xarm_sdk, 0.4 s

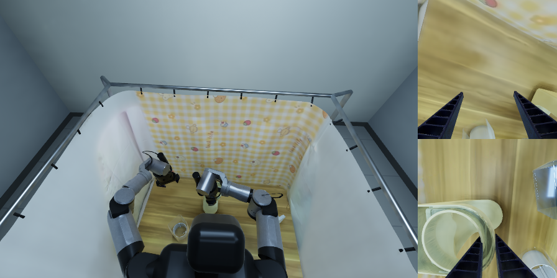R 409 -20 190, 10 -19 -98, -99 0 -11, 19. L 519 258 157, 19 -9 -98, 35 -93 15, 80. Camera -60 -7 1278, 66 2 -75, 4 -100 1
right.set_servo_cartesian([409.4, -20.1, 189.7, -173.8, -11.0, -91.2])
right.set_gripper_position(153)
left.set_servo_cartesian([519.3, 257.6, 157.3, 171.1, -8.2, 21.8])
left.set_gripper_position(654)

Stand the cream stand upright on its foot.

right.set_servo_cartesian([406.1, -26.5, 184.5, -170.9, -16.3, -87.9])
right.set_gripper_position(0)
left.set_servo_cartesian([519.3, 257.4, 157.3, 171.0, -8.1, 21.8])
left.set_gripper_position(658)
